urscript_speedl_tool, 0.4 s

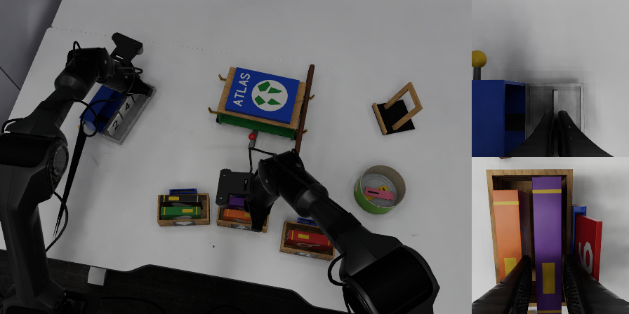R 33 877 257, -19 98 3, 14 0 99, 22. L -243 891 558, 17 92 34, 89 0 -45, 2. Camera 944, 0 92 38, 100 0 0

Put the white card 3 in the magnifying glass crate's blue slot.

speedl(in_tool([0.000, 0.000, 0.000, 0.00, 0.00, 0.00]), a=5) # right
rq_move(202) # right
speedl(in_tool([0.013, 0.000, -0.025, 0.00, 0.00, 0.00]), a=5) # left
rq_move(255) # left
